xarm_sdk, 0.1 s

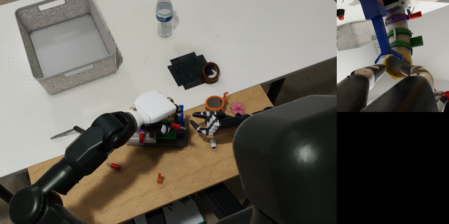R 432 -73 147, 64 76 -13, -72 65 26, 21, tips -21 55 216, -14 92 210, -21 60 145, -42 70 137, -64 81 133. L 384 6 240, -34 -48 -81, 61 -77 20, 12, tips 25 101 183, 18 136 181, 26 99 132, 45 106 120, 66 117 112. Camera -4 184 1107, 44 -18 -88, -38 -93 0
right.set_servo_cartesian([432.2, -73.3, 147.0, 115.8, 73.2, 164.8])
right.set_gripper_position(171)
right.move_thumb(-21.3, 54.6, 216.1)
right.move_index(-14.4, 91.8, 210.0)
right.move_middle(-21.0, 59.8, 145.1)
right.move_ring(-41.8, 69.9, 136.5)
right.move_little(-63.9, 80.8, 133.4)
left.set_servo_cartesian([384.4, 6.2, 240.4, 166.4, 33.5, 30.9])
left.set_gripper_position(95)
left.move_thumb(24.6, 101.3, 182.5)
left.move_index(17.8, 135.7, 180.8)
left.move_middle(26.1, 98.6, 132.1)
left.move_ring(45.3, 106.1, 119.6)
left.move_little(66.2, 116.6, 111.9)

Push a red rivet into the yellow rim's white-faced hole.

right.set_servo_cartesian([415.7, -65.0, 150.5, 104.8, 63.3, 151.2])
right.set_gripper_position(232)
right.move_thumb(-21.3, 55.4, 215.9)
left.set_servo_cartesian([384.9, 8.5, 240.4, 166.5, 33.3, 31.0])
left.set_gripper_position(0)
left.move_thumb(24.6, 101.1, 182.6)
